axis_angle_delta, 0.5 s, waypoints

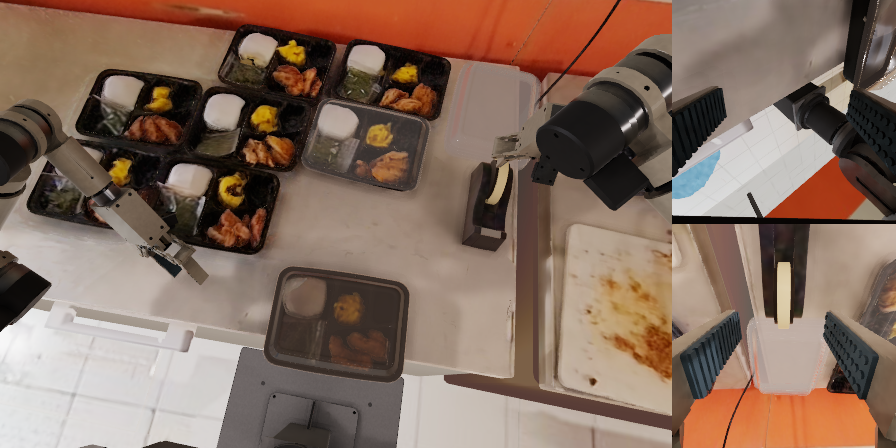R 556 -288 183, 26 -2 -97, 5 100 0, 55. L 311 215 76, -37 -51 -77, -15 -79 59, 76. Camera 192 -61 764, 35 7 -94, 17 -98 -1

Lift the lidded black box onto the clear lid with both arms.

right position: 0.0 0.0 0.0; gripper: 5.5
left position: -6.0 -12.8 3.3; rotation: -0.82 0.56 -0.09 26.0
